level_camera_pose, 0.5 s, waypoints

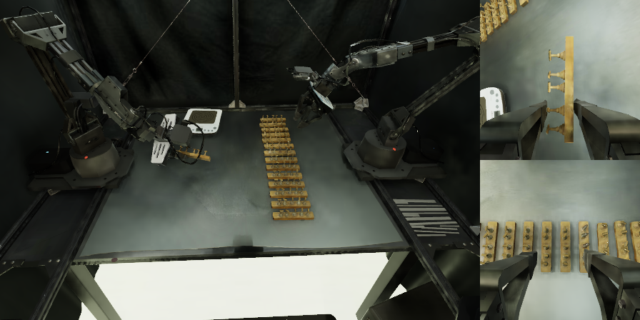R 181 421 731, -59 80 -3, -2 2 100, 47. L -173 497 676, 52 76 39, -20 55 -81, 27. Camera 588, 0 62 79, 100 1 0
R545605433441580497498502600047 L457624419552576539480555419027

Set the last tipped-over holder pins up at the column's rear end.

R521602420437578498497500600049 L474617415551538577492591460000
